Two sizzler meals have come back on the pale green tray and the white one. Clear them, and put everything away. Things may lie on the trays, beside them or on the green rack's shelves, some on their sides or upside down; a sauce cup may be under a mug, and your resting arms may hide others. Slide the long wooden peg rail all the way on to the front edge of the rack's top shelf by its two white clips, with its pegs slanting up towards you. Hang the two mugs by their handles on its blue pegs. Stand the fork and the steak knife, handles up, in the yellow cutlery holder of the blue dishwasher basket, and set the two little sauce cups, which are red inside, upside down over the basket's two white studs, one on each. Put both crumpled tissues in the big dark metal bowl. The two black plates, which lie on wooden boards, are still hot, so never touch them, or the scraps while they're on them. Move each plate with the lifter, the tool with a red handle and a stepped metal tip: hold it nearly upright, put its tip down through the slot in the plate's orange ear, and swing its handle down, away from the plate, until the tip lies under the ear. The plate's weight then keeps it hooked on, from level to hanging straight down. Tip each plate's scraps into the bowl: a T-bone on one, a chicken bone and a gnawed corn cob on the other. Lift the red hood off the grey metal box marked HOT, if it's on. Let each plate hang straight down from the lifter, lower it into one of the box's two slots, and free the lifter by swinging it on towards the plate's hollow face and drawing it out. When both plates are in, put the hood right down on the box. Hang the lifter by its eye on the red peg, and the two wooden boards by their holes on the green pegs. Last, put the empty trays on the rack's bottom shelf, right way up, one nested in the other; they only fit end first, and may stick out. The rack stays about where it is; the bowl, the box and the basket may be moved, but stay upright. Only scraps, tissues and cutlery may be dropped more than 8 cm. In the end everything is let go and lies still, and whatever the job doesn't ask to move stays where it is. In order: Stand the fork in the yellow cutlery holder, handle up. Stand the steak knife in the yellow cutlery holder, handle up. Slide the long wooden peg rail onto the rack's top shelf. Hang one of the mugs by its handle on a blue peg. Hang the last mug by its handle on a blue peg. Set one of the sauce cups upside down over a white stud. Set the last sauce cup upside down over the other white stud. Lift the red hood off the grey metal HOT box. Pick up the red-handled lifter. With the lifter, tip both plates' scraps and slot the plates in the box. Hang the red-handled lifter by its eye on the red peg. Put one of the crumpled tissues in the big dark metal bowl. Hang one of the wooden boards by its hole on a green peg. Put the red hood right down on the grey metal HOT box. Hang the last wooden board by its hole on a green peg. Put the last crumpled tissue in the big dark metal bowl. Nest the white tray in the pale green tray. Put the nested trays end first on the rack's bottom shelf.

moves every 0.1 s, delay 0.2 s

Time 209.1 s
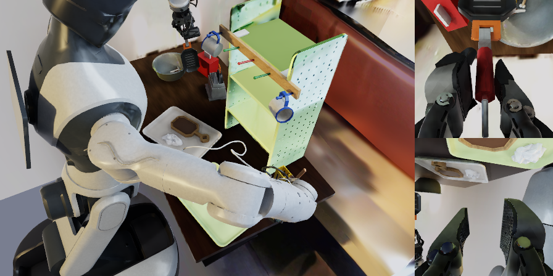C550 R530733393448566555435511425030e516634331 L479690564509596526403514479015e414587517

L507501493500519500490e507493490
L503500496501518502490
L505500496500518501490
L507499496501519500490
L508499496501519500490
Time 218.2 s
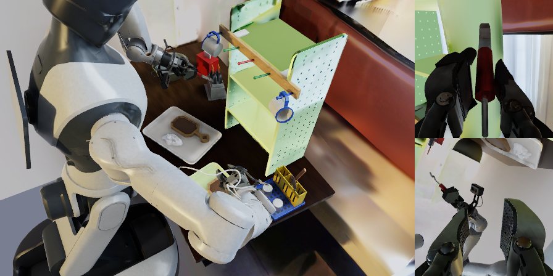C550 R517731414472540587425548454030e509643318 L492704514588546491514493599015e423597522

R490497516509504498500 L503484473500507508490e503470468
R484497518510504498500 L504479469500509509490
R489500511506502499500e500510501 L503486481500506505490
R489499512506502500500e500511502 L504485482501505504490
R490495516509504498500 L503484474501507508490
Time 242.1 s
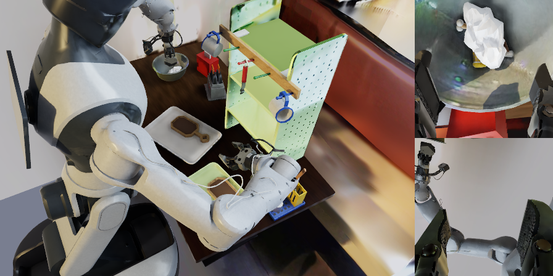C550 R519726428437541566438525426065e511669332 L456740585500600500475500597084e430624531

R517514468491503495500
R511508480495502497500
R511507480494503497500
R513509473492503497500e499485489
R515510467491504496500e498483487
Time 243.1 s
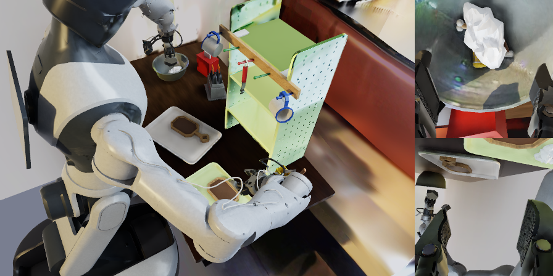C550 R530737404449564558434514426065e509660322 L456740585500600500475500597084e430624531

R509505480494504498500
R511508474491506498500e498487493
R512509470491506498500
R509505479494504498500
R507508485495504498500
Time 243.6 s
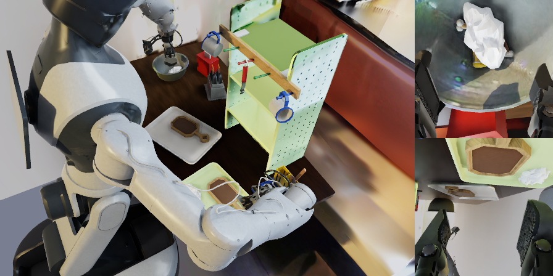C550 R535741390457573552428506431065e506655317 L456740585500600500475500597084e430624531

R505510488495504499500
R502510491496503499500
R502508492496502499500
R502506494497502500500
R501505496
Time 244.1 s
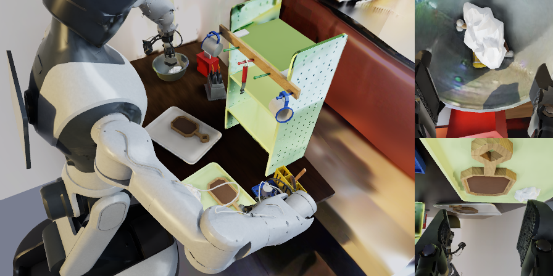C550 R537746383462579548424502436065e506654316 L456740585500600500475500597084e430624531

R502505496498501500500e504494503
R502504497498501499500e504493503
R503504496498501499500
R503502498499501499500
R502502498
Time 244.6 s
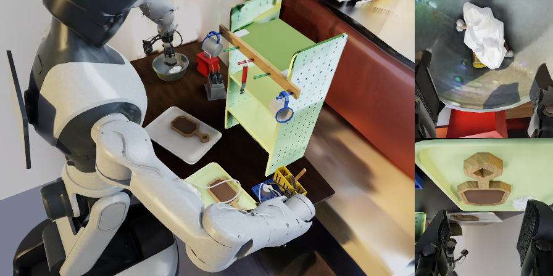C550 R537749380463581545422499437065e506652316 L456740585500600500475500597084e430624531

hold
hold
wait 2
R497513506
R493526512
R489528512
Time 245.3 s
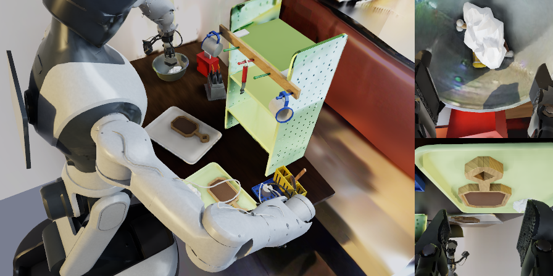C550 R538750380464582545421500438065e507653317 L456740585500600500475500597084e430624531

R491521510
R493517509
R494512506
R495508504
R498504502499500500460e504496505
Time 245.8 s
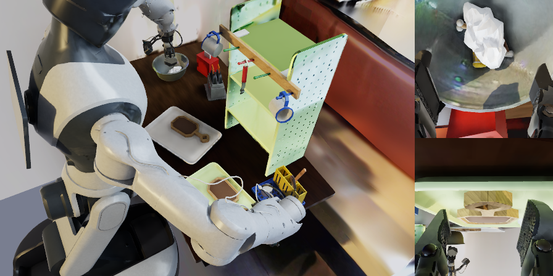C550 R534761385464582545421500438066e509657321 L456740585500600500475500597084e430624531

R499501501500500500460e504495504
R501499500500500500460
R501499501500500500460
R501499502500500500460
R501499502500500500460
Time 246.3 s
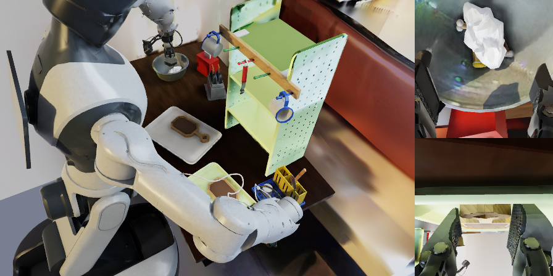C550 R533763386464582545421499438045e510656322 L456740585500600500475500597084e430624531

R501494501
R501490501
R501481502
R501474502
R503481503
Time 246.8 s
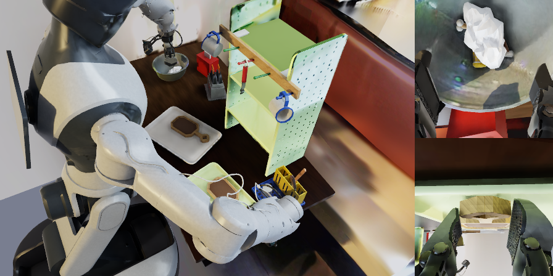C550 R533760385464582544421498438045e510655321 L456740585500600500475500597084e430624531

R503492503
R501498502
R501498502
R501498502
R501498502
R501498502
R501498502
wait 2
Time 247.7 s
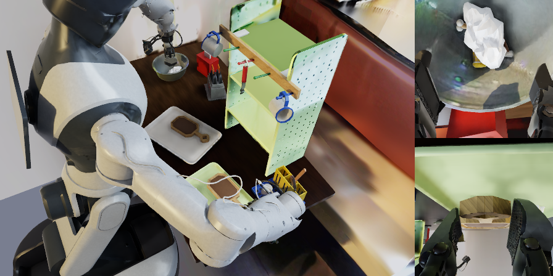C550 R533755386464582545421499439045e508653319 L456740585500600500475500597084e430624531

hold
hold
R505480502500495495490 L509482500501498497481
R510460504500491490490 L518465501503495494481
R516457506502490486490 L529467502505492490488
R517466506502489486490 L534480500505490489500
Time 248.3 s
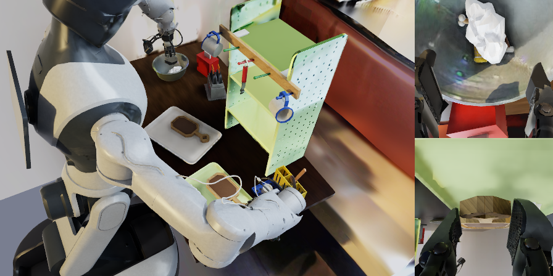C550 R534750386465584542424501434045e508651318 L458736585503600502473499596072e430621530

R510480503501493491490 L523491498503494493500
R510482504501493491490 L525491498503494492500
R512480503500490488490 L531489500505491490500
R510483504501493491490 L526491498503494492500
R510482504501493491490 L526491497503494492500
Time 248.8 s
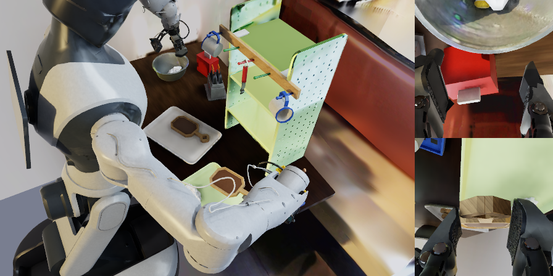C550 R541737388476589538439517423045e505646314 L471727587518598512458496591066e429613528

R513480502500490488490e498488497 L530489500505491490500
R510483504501493491490e499489498 L525491497503495493500
R509481502500493490490 L525491497503494493500
R511477502499490488490 L531489500505491490500
R508481503500493491490 L526491497503494492500
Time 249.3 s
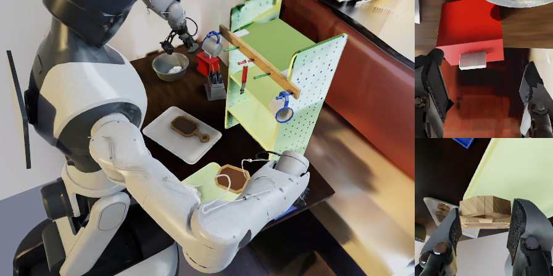C550 R546727390487592536454527415045e504643312 L484723587529593522446497584066e430610526

R508480501500493491490 L522505501502496495500
R509477499499491489490 L526516507503495494500
R509477501499493491490 L524517505502497495500
R508473499498493491490 L511509501e510511497
R508468497497491489490 L504502500e506503497
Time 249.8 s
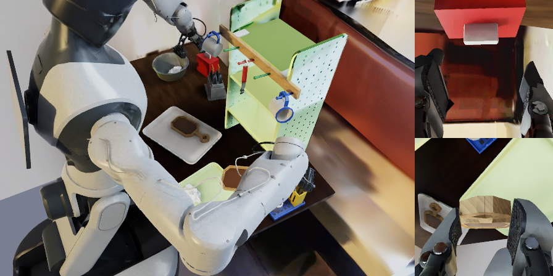C550 R550717391498594533474532409045e502640310 L497723589538587532437500577066e433613526

R507471498498492491490
R504471496497493493490
R503468492494493493490
R503464492494493492490
R502478496497496495490
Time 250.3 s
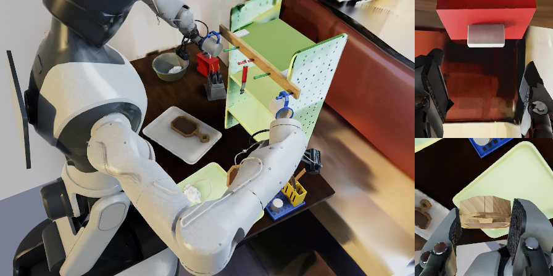C550 R553702389508596527492528404044e500638309 L499725589539586532436500577066e435616525

R498478498497496496490
R495472495494494496490
R496462496494493494490
R499475498497496495490
R496478505498495493490
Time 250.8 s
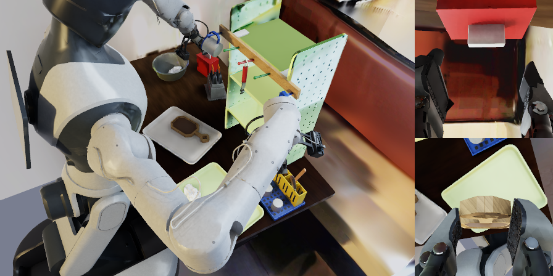C550 R552688386514597520504519402044e499633308 L499725589539586532436500577066e435616525

R490474509498493492490
R489467512498491490490
R494479507498495494490
R493483511499495493490e493477502
R490479517500494490490
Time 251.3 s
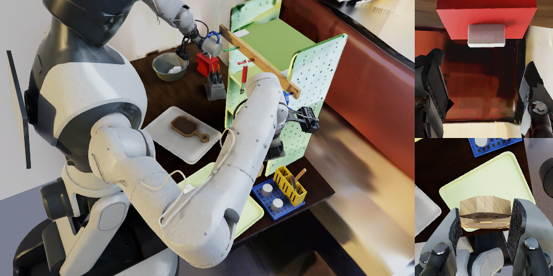C550 R548674389524595518517514403044e497626308 L499725589539586532436500577066e435616525

R488474519500493488490
R488475521501493487490
R487478523501494487490
R487480522501494488490e487469507
R488481522500494487490
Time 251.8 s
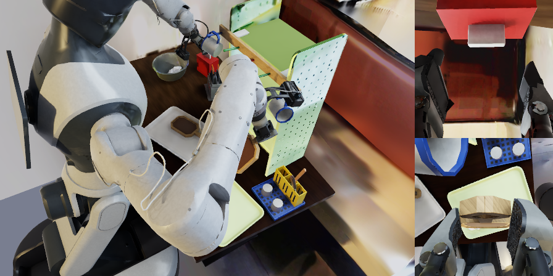C550 R542664399538590524530513405044e493615310 L499725589539586532436500577066e435616525

R487481525501494487490
R486482526501494488490
R487483526501495488490e488471515
R488483527501495487490e489471518
R490484525501495488490
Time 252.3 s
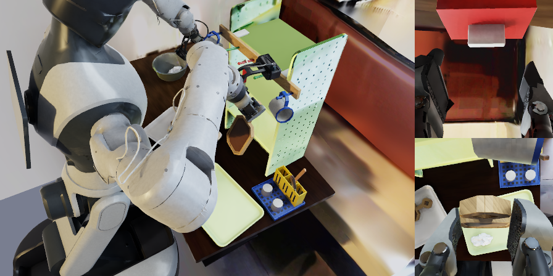C550 R535654412553579531541508409044e488602315 L499725589539586532436500577066e435616525

R493490516500496492490
R498495514500498495490e493484513
R501496515500498495490e491481516
R503494513500498494490
R503495511500499496490
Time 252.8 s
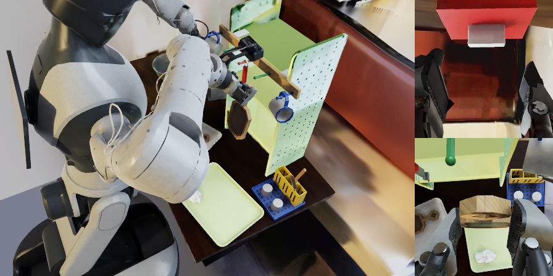C550 R531648423562570536548503412044e485592322 L499725589539586532436500577066e435616525

R502496510500499497490e489485513
R502497509e485483512
R504496505500500497490
R504496505501500497490
R502497506501499497490e485488510
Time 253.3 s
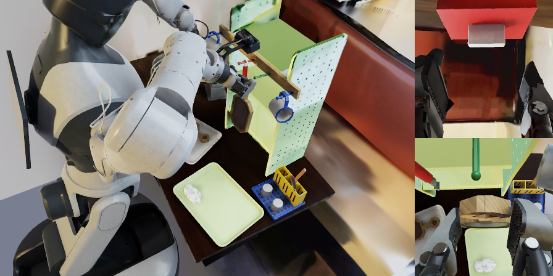C550 R532646428565566538550500413044e481585328 L499725589539586532436500577066e435616525

R501498507e480484513
R504497501499501497490
R503498500
R502499500e495497502
Re495497502
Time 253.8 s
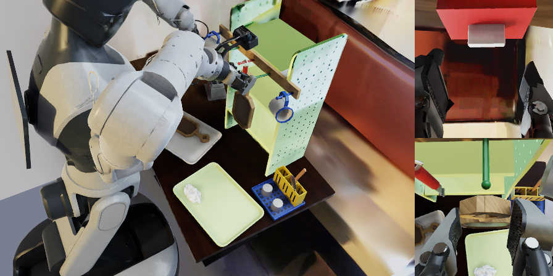C550 R532645430567564539551499414044e476581332 L499725589539586532436500577066e435616525

R502499500
R502499500
R502499500
R502499500
hold
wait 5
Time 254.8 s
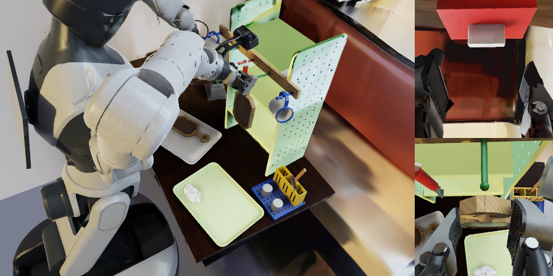C550 R532645430567563538550499414044e474580333 L499725589539586532436500577066e435616525

R503500502
R505501504500500501490
R509503506e495493512
R511504507e494491515
R514503505
R512503506
R507504504
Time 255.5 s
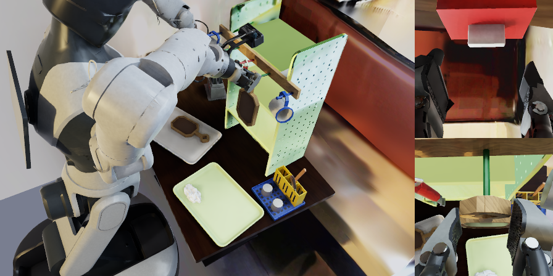C550 R536645433567563539550500414044e474578337 L499725589539586532436500577066e435616525

R506504503
R507503504e497496509
R507503504e496495510
R506503502
R504505502
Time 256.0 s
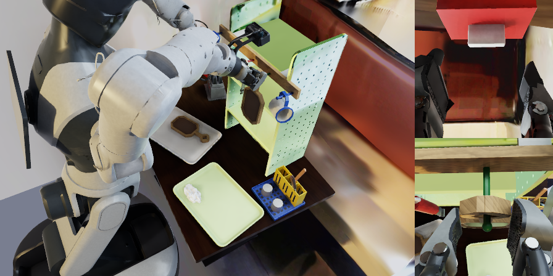C550 R540646436567564539551500414044e475577341 L499725589539586532436500577066e435616525

R503508501
R501507501
R500505500
R499503500
R499502500
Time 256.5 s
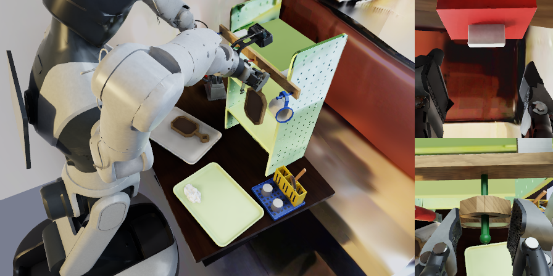C550 R542648436567563539550499413044e476576343 L499725589539586532436500577066e435616525

R499503500
R499503500
R499503500
R499502500
R499502500
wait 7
R500501500500499500522 L505513505
R500500500500499500522 L510526510
R500500499500500500519 L509530508500499501500
R494494495 L507523506
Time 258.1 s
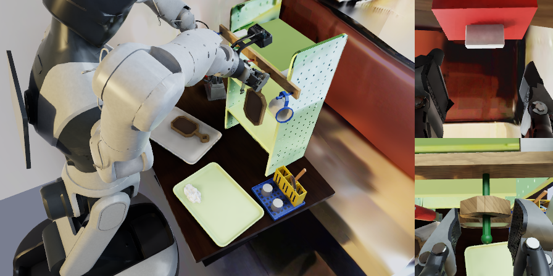C550 R542648437567564539551499414054e475576343 L500728591539586532436500577066e436619525

R487488491 L508518505
R484482490 L506512504
R485482492 L503508501
R490488495 L502503501
R496494498e490498498 L501502499499500499460
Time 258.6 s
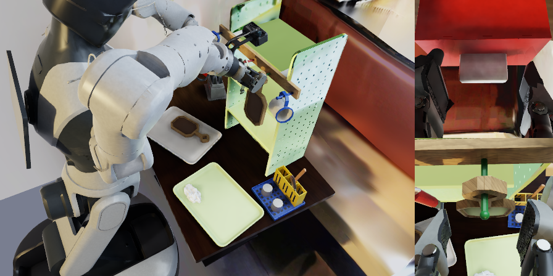C550 R537644433566564538551499414065e471576339 L503737594538586533436499577066e439632526

R499498499e493498501 L501501499499500499460
L500500500500500500460
L499501500500500500460
L500501500500500500460
L500501500500500500460
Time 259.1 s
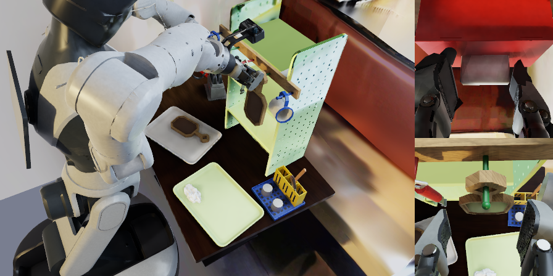C550 R536642432567564539551499414065e468576337 L504738594539586532436500577046e439633526

L499496500
L499492500
L499488501
L499488502
L499491502
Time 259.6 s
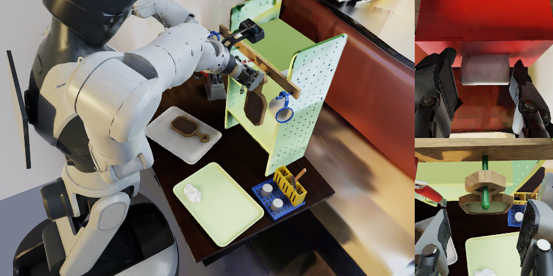C550 R536642432567564539551499414065e467576337 L504736594539586532436500577046e439631526

Re494498503 L499492502
Re494497503 L499493502
L499492502
L498492502
L498495502
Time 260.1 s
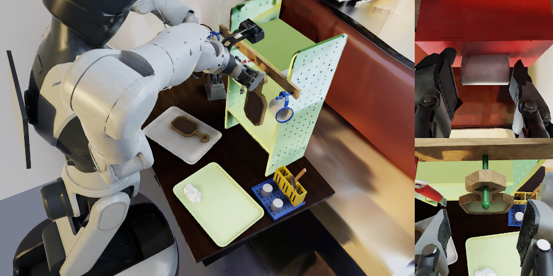C550 R536642432567564539551499414065e466575338 L504732594539586532436500577046e439628526

L499498502
L499499501
L499499501
hold
L499499502
L499499502
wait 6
R498499486500499502500 L502485496502501501490
R496498473500498505500 L504471492504502501490
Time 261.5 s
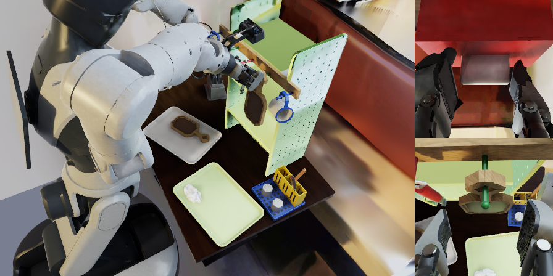C550 R536642432567564539551499414065e466576337 L504730594539586532436500577046e438625526

R497496468501498505500 L509465490505503500490
R504502469502498505500 L508469484506505500490
R509510469502497507500 L508472479506507501490
R511514469501497508500e508525467 L508473477506508502490
R513516471502496507500e511526469 L506471480504508501490
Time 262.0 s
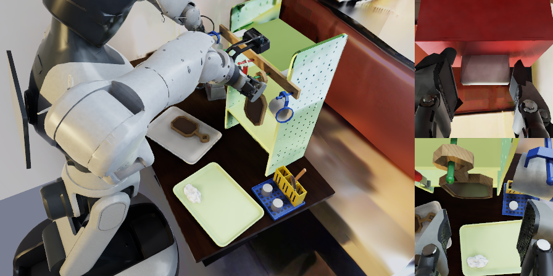C550 R536643419560569542555503416065e463581324 L506717589539584537440493580046e438613522

R515518475504494507500 L503469480501508501490
R516519475503495507500 L502468482500507500490
R518521477503496507500 L503469480498508500490
R519523478504495506500 L502471478497509500490
R518525479504495506500 L502471478497509500490
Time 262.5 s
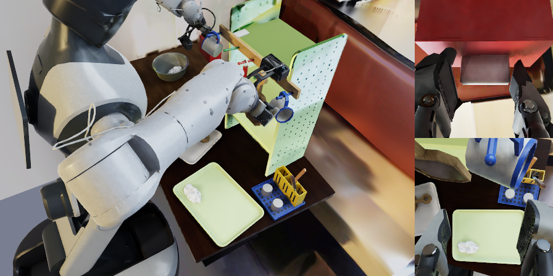C550 R542652406547574549562512423065e467592312 L508703579543583535452489587046e435599516

R516527480504496504500 L505478473496510500490
R515528480504497503500 L508484468496510501490
R514529481504498502500 L509488466496511502490e500489487
R512530482504501500500 L511497466496511501490
R509532483504502498500 L509506470496509501490
